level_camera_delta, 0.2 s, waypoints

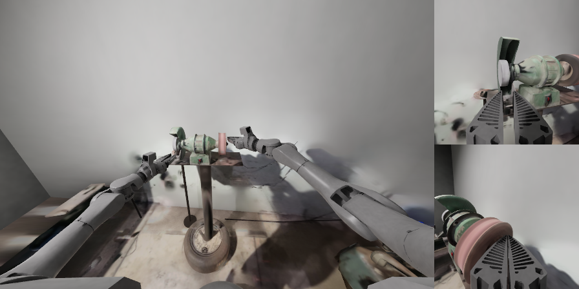R 79 317 806, -54 18 82, 81 -13 57, 0. L -295 401 713, 28 7 96, 96 -1 -28, 25. Base. Camera 490, 0 41 91, 100 0 0

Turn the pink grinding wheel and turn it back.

R500500500 L501501499500500500501 B500500500
